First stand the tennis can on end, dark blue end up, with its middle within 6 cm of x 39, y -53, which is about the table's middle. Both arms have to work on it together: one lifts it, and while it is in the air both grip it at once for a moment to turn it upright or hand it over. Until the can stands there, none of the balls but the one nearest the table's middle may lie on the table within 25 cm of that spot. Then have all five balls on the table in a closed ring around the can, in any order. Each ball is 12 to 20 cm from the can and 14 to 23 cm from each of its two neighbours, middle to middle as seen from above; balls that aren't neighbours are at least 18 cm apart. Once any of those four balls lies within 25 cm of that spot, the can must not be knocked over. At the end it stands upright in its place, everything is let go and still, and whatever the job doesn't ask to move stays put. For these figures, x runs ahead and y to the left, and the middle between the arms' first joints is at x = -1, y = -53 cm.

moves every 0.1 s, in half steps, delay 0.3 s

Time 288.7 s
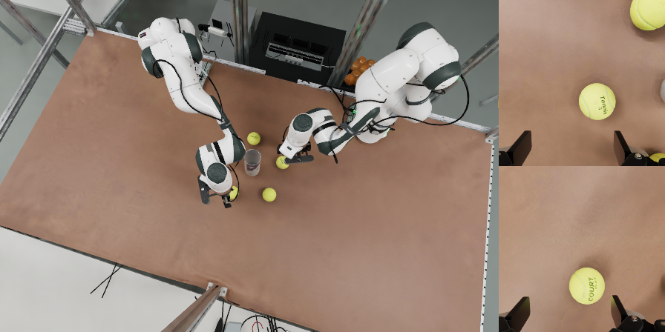C572 R475820315500600500476500597088e432715422 L553819365504600502400504491089e642684398

hold
hold
hold
hold
hold
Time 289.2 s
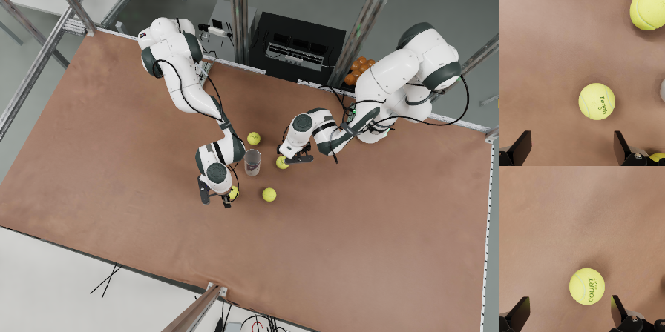C572 R475820315500600500476500597088e432715422 L553819365504600502400504491089e641684397

hold
hold
hold
hold
hold
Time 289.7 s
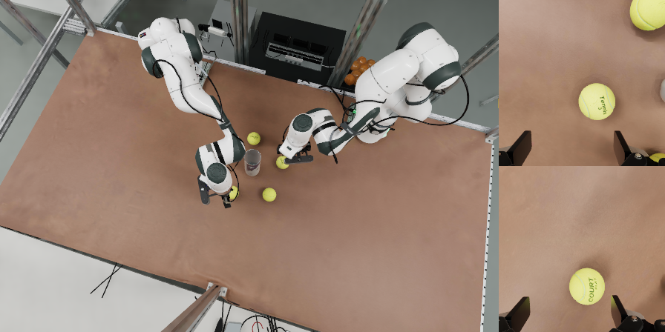C572 R475820315500600500476500597088e432715422 L553819364504600502400504491089e641684397

hold
hold
hold
hold
hold
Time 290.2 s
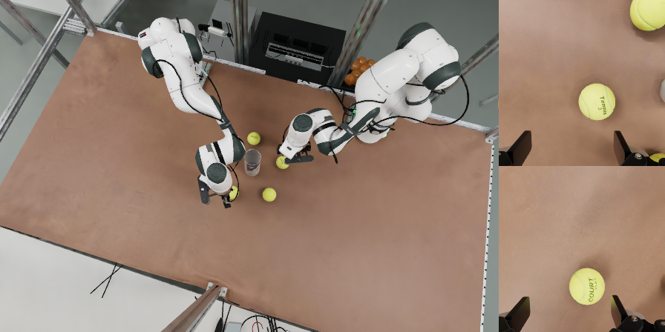C572 R475820315500600500476500597088e432715422 L553819364504600502400504491089e641684397

done
